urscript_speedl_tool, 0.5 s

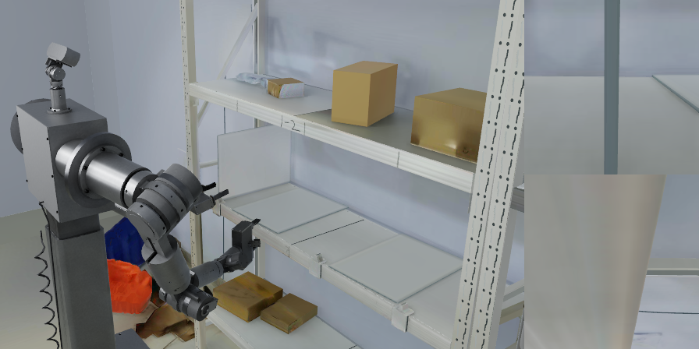R -20 1003 2075, 44 -1 90, 0 100 1, 94. L -183 900 2286, 79 -18 58, 59 0 -80, 93. Base. Camera 961, 0 34 94, 100 0 0

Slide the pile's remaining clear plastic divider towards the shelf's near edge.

speedl(in_tool([-0.009, -0.001, -0.020, 0.00, 0.00, 0.00]), a=5) # right
rq_move(7) # right
speedl(in_tool([0.033, -0.002, -0.036, 0.00, 0.00, 0.00]), a=5) # left
rq_move(0) # left
set_base([0.000, 0.000, 0.000])
